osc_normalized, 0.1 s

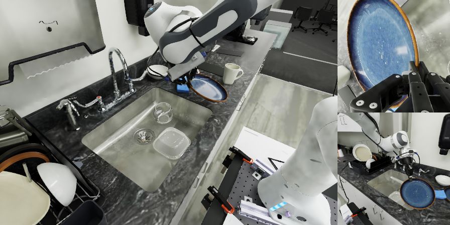R 492 -133 150, -25 -43 -87, 54 68 -49, 9. Camera 203 456 543, 42 -63 -66, -81 -59 5

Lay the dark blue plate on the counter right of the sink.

[-0.046, -0.141, -0.058, -0.032, 0.032, 0.140, 0.99]
